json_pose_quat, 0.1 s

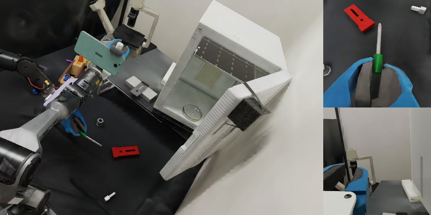R 485 -143 417, 97 15 17, 17 -98 -12, 22. L 284 -185 95, 20 -71 -68, -98 -21 -7, 13. Camera -174 -509 867, 74 13 -66, 47 -80 37
{"right": {"position": [0.485, -0.143, 0.417], "rotation": [0.104, -0.643, -0.011, -0.758], "gripper": 0.022}, "left": {"position": [0.284, -0.185, 0.095], "rotation": [0.226, 0.701, -0.588, 0.333], "gripper": 0.013}}

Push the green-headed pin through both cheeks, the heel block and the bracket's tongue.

{"right": {"position": [0.509, -0.125, 0.383], "rotation": [0.092, -0.656, -0.050, -0.748], "gripper": 0.016}, "left": {"position": [0.289, -0.143, 0.101], "rotation": [0.221, 0.706, -0.588, 0.326], "gripper": 0.000}}
